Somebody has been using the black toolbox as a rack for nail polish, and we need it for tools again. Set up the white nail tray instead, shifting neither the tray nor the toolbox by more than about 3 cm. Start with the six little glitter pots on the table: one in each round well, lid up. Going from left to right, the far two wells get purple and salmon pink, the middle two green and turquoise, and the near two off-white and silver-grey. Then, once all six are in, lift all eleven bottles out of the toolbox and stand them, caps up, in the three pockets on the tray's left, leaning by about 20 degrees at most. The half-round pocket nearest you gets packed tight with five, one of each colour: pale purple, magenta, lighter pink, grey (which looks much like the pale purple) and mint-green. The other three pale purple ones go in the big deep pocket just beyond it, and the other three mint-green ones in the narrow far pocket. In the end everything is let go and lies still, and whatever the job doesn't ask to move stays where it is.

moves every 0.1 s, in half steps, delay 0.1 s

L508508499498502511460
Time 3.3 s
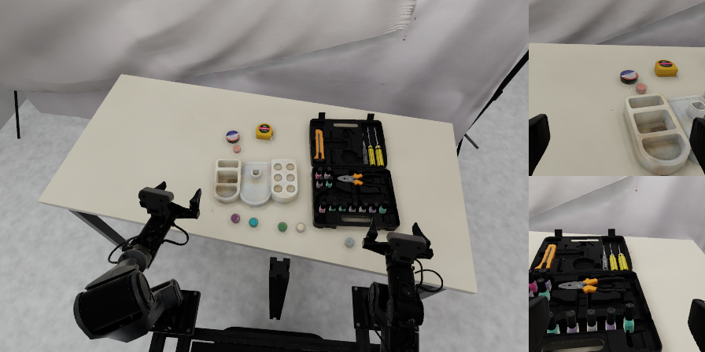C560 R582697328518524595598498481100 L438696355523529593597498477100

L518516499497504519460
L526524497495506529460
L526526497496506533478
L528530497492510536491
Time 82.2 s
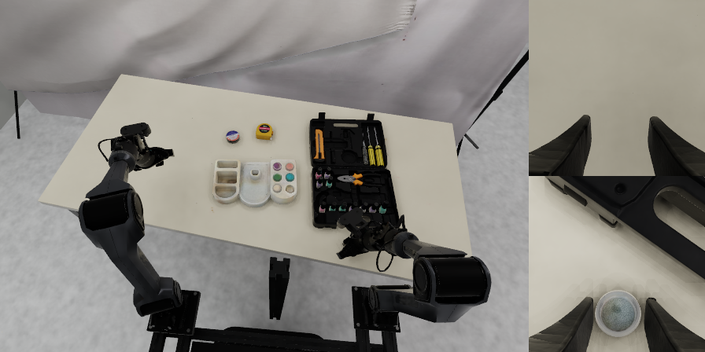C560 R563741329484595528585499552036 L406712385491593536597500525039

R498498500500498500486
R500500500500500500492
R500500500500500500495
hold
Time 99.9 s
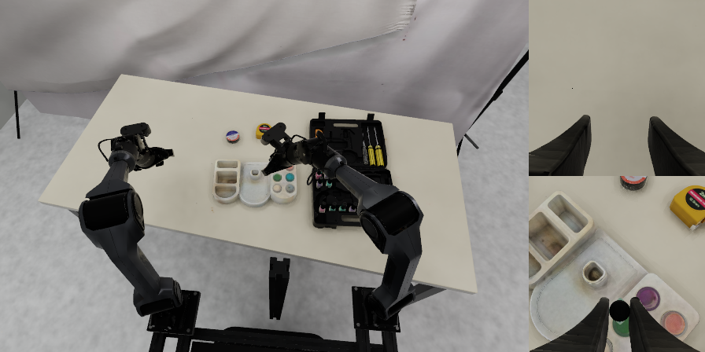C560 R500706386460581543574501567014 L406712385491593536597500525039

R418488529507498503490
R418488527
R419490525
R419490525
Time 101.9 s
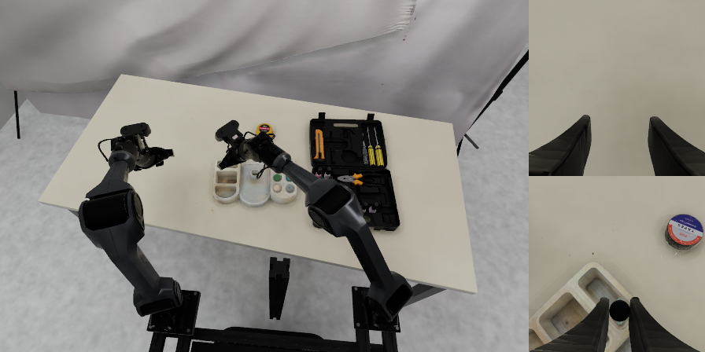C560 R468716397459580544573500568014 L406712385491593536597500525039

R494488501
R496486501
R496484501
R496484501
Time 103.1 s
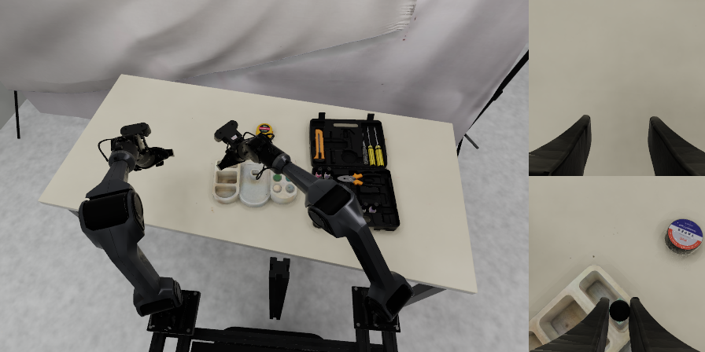C560 R468715397458579546573498569014 L406712385491593536597500525039

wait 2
R502508502
R505514503498502498490
R503532504495502497490
R501544506493500497490
R501544506493500495490
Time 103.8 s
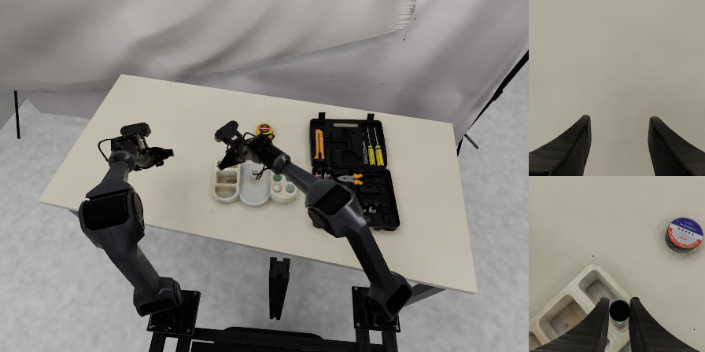C560 R468717397459579545573499568014 L406712385491593536597500525039

R501544506495500495490
R501538506
R501534504495500497490
R501528504
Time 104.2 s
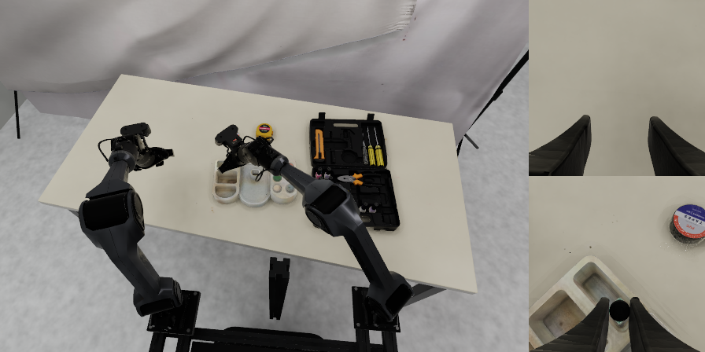C560 R468722397461581544573499568014 L406712385491593536597500525039

R501526504
R501526504
R499526504496500499490
R499530504
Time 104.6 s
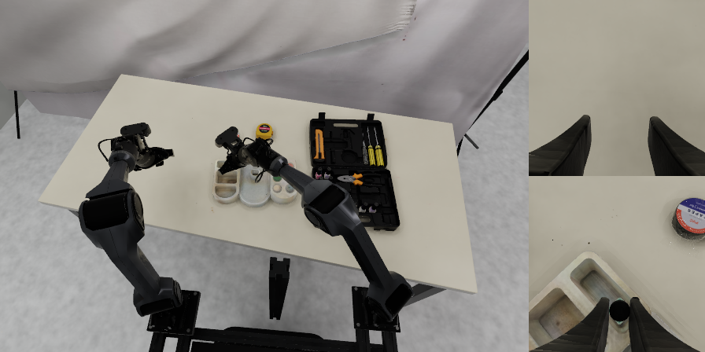C560 R468724397461581543573499568014 L406712385491593536597500525039

R501532504
R502524502
R501516504
R501514504
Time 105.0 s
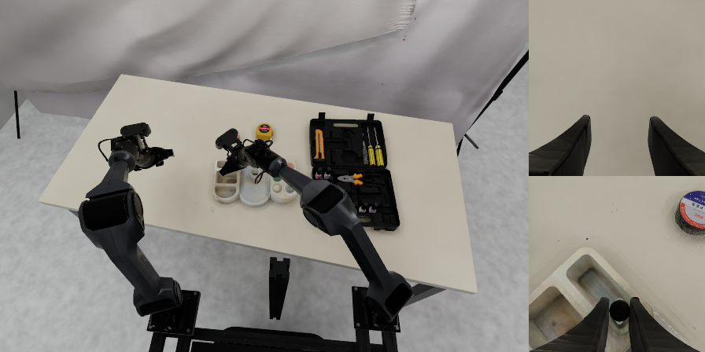C560 R468727397462582542573499569014 L406712385491593536597500525039

R502514502
R500512502
R501512504
R502512502
R502506502
hold
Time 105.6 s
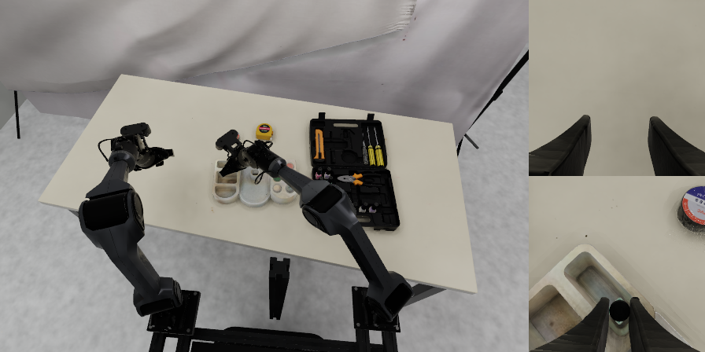C560 R468729397462582542573499569014 L406712385491593536597500525039

hold
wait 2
R500498500500500498514
R500498500500500498505
R500496500
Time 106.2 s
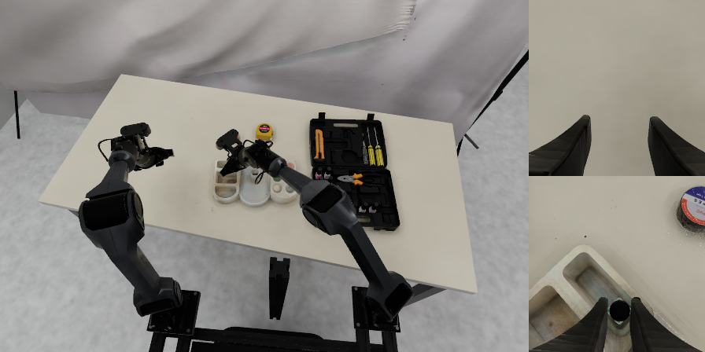C560 R468728398461582542573499569021 L406712385491593536597500525039

R502498498
R502492498500500500500
R502486498
R515472493
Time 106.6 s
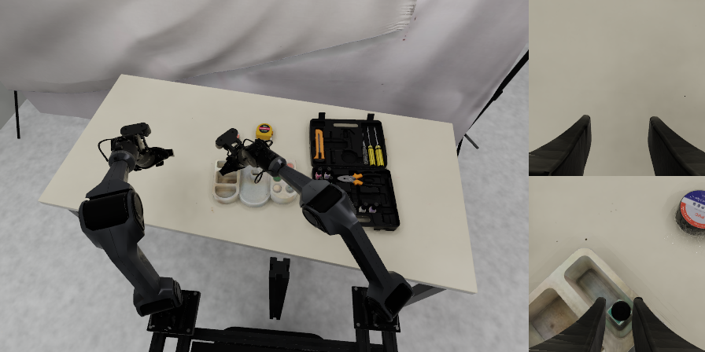C560 R468727398461582542573499569018 L406712385491593536597500525039

R526458489
R551458480500500498507
R569466475500500498507
R580480471500500498505
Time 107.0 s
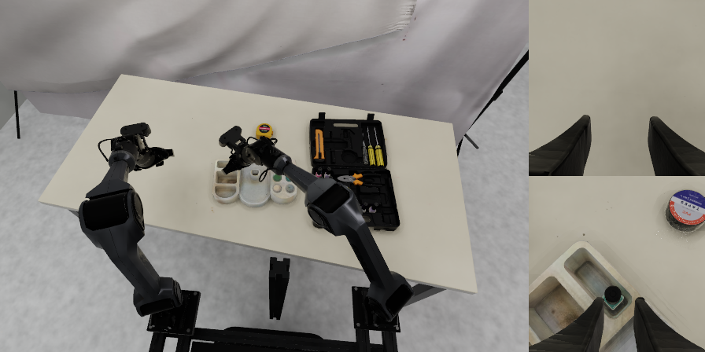C560 R474722395462583541573499569024 L406712385491593536597500525039

R582486473
R582490471500500498500
R580490471
R580492471502500498500
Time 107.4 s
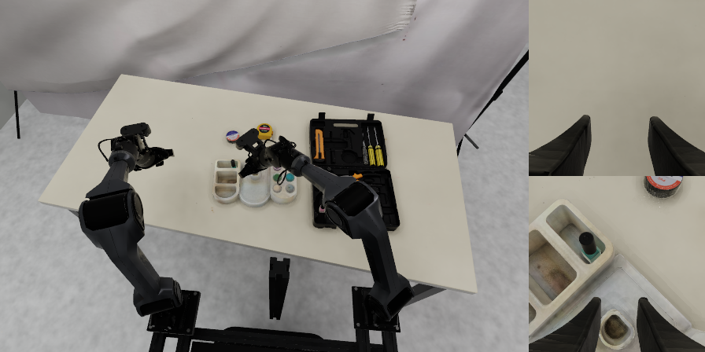C560 R488721390464584540573499568025 L406712385491593536597500525039

R580494469502500498500
R580494469500500498500
R582496469500498498500
R582496469500498498500
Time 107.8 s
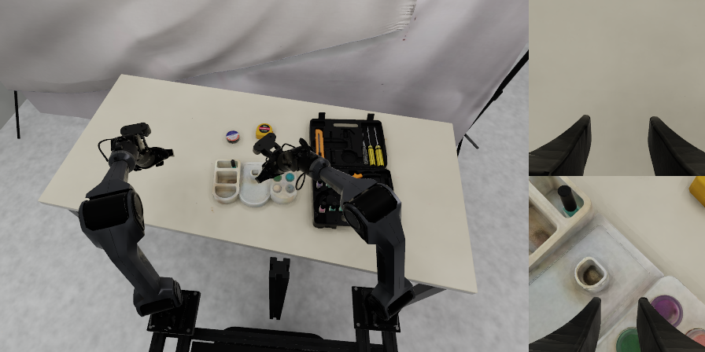C560 R502721386465585540573498568025 L406712385491593536597500525039

R582496469499498496500
R580496469
R582498469499500496500
R582498469
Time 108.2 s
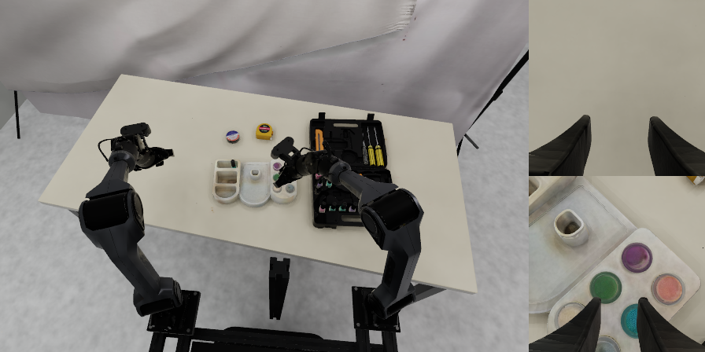C560 R516720381466586539572497569025 L406712385491593536597500525040

R581500467499500496500
R581500467499498496500
R581500467499498496500
R581500465497498496500
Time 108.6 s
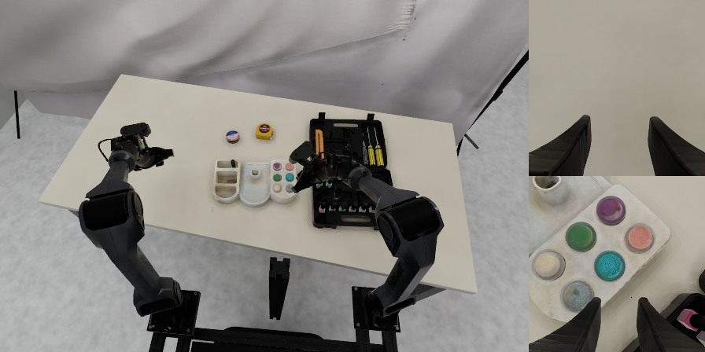C560 R529720377468587539573496569025 L406712385491593536597500525040

R580502461495498495500
R580504459495498495500
R580504457495498495500
R580506457495498497500
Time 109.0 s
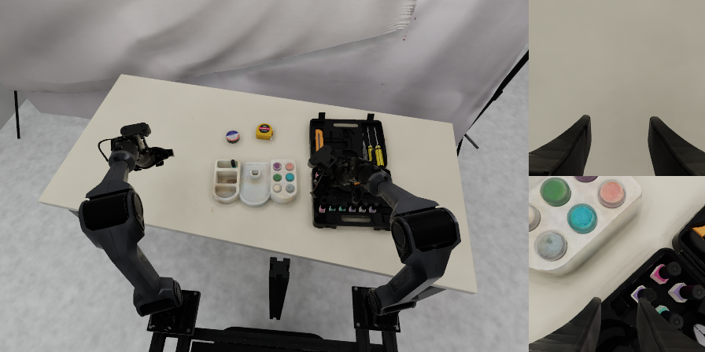C560 R543720372471588538573494568025 L406712385491593536597500525040

R578504457495498497500
R578504457493498497500
R576504458493498497500
R575506456494496499500
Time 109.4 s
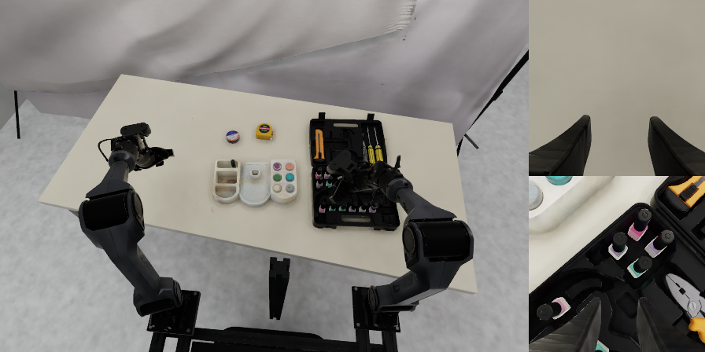C560 R557720368473589538573493568025 L406712385491593536597500525040

R573506456496496499500
R573508456496496499500
R571508456494496499500
R545506465494496501500
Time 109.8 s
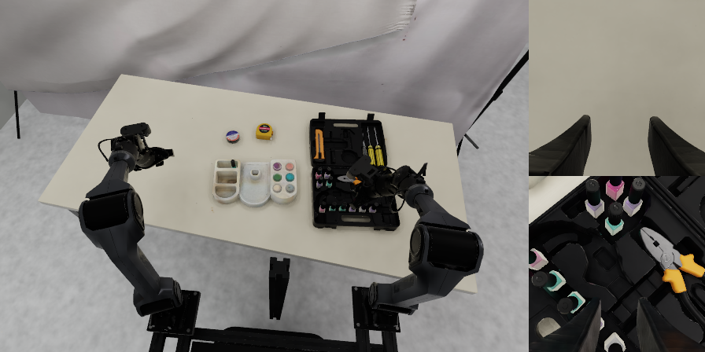C560 R572720363475589537573492568025 L406712385491593536597500525040

R535508467494496501500
R533510470
R535510469
R524510473
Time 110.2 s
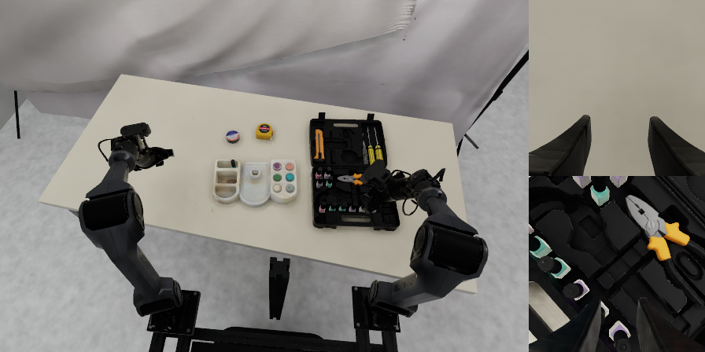C560 R580721360476590537572491568025 L406712385491593536597500525040

R512514477
R506520479
R504522479494498503500
R503524481494498503500
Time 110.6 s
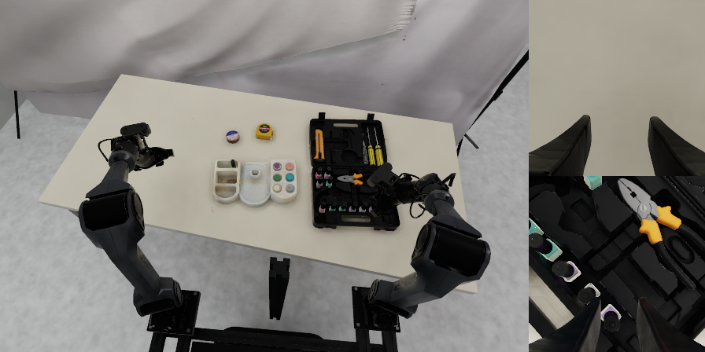C560 R583722359476590537572491569025 L406712385491593536597500525040

R503524483494500503500
R503524485494500503500
R503524485494500503500
R501520486
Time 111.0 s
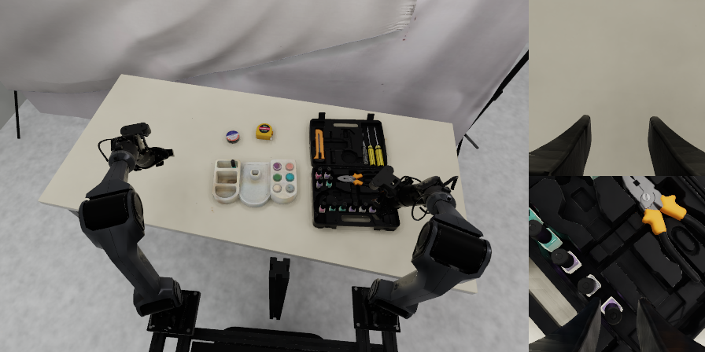C560 R585724357476590536571492569025 L406712385491593536597500525040

R498516488
R494514489
R492512489
R492512489
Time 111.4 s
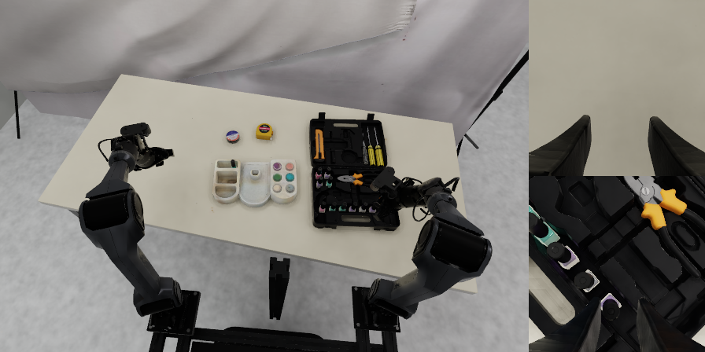C560 R585725357476590536571491570025 L406712385491593536597500525040

R492512489
R494510491
R497506494
hold
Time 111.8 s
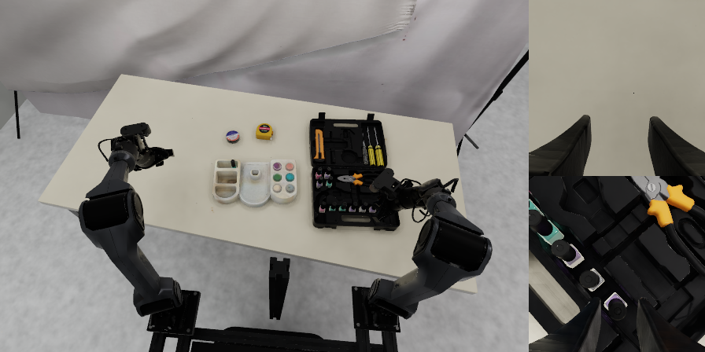C560 R585726356475590535572493570025 L406712385491593536597500525040

hold
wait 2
R500506500498500500500
R502512500496500503500
R502514500494502503500
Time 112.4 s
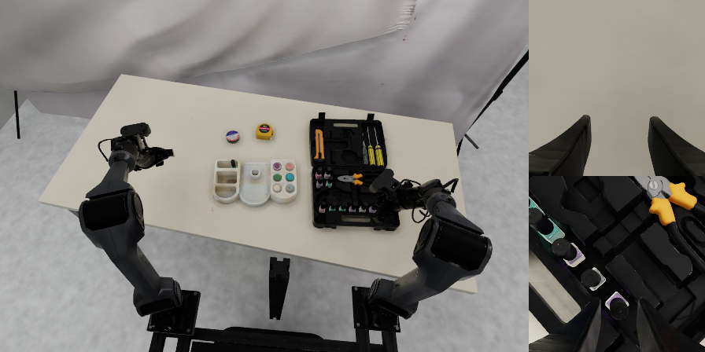C560 R584727356474591533572495570025 L406712385491593536597500525040

R502514502
R503514504496500503500
R503512504496500501500
R503506504
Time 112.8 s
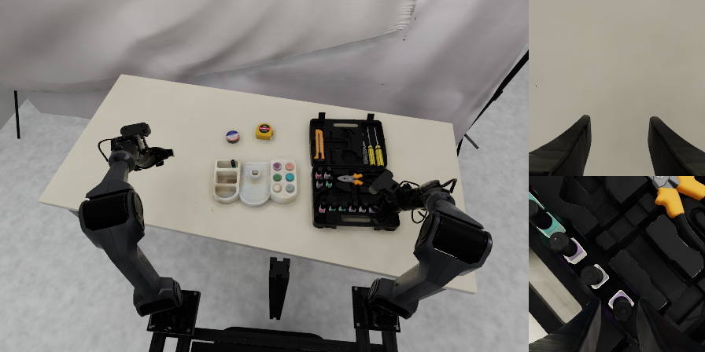C560 R584730355473591530572499569025 L406712385491593536597500525040

R503498508
R503496508
R503496508
R503496506
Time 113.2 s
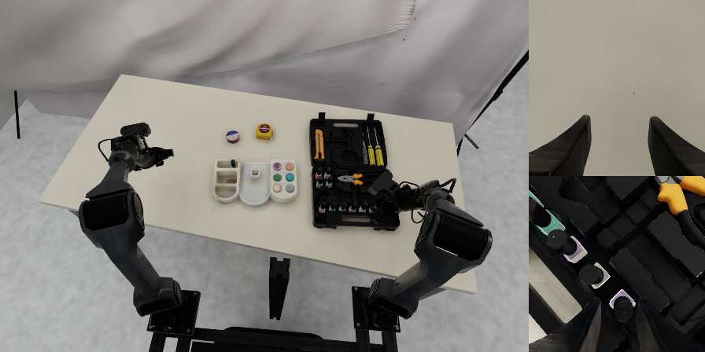C560 R585730355472591530572499569025 L406712385491593536597500525040

R501498504500500500481
R500498502500500500481
R500500500500500500492
R500500500500498500494
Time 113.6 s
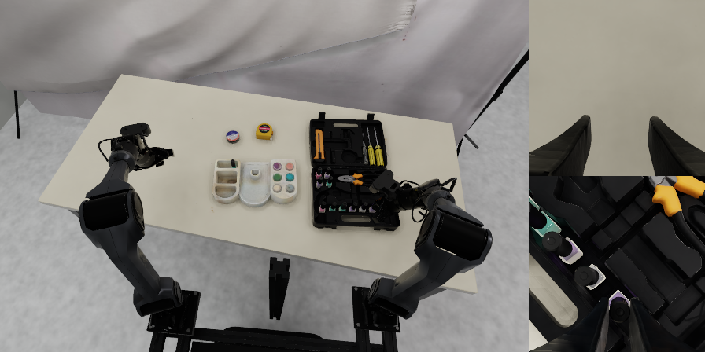C560 R585730356473591531572498569014 L406712385491593536597500525040

R500500500500498500494
R500500500500498500494
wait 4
R497490496502500500490
R497482496506500497490
R495460493513500494490
R494440489521500490490
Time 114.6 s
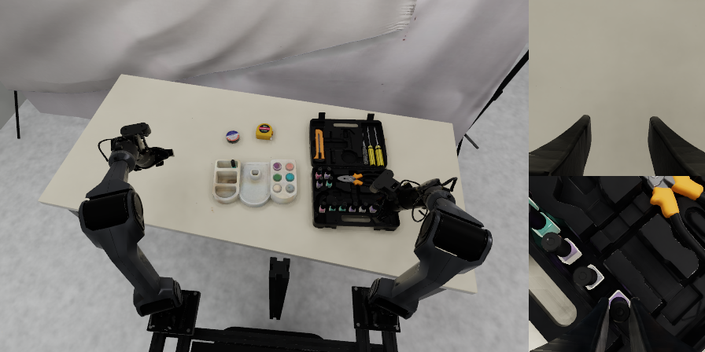C560 R585728356474591533572495569014 L406712385491593536597500525040

R492416489515500493490
R492402491508500499490
R487386496
R484378499
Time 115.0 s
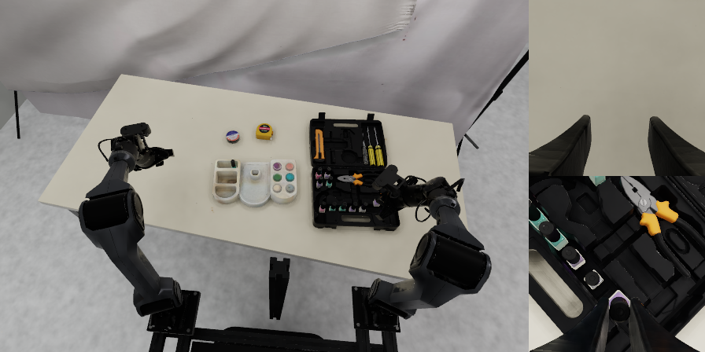C560 R585713356476589539571489569014 L406712385491593536597500525040

R466394502498504502490
R450416505
R433454510
R423480514501504504490
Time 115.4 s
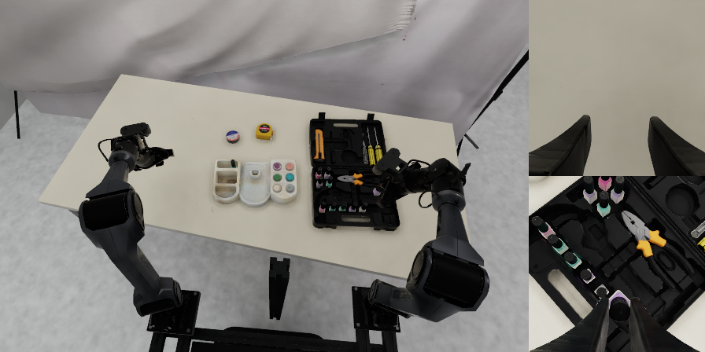C560 R577699357475590537571491570014 L406712385491593536597500525040

R420496517
R421500523503506504490
R421502523502506502490
R421506523502506502490
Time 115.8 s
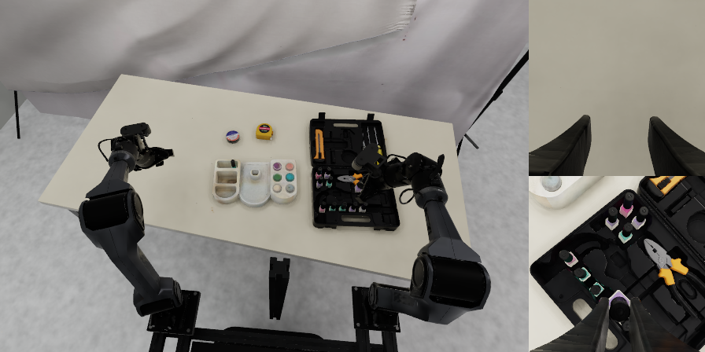C560 R563699359474590536571493570014 L406712385491593536597500525040

R420508527502506502490
R420508529503506504490
R420504531503506504490
R420504531505506503490
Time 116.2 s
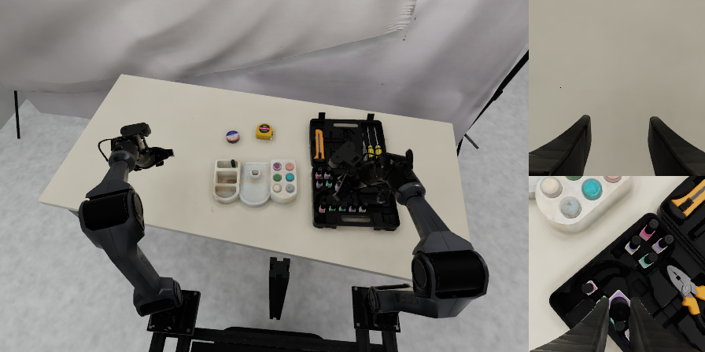C560 R549702362474590535571494570014 L406712385491593536597500525040

R418502531505506503490
R418502531505504503490
R418502531503504504490
R416502532503504506490
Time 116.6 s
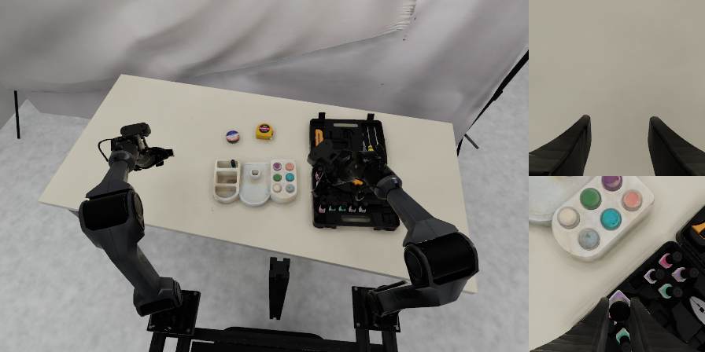C560 R535703365473590534572495569014 L406712385491593536597500525040

R416502532505506505490
R416502532505506505490
R416502532505504505490
R414502530505504505490
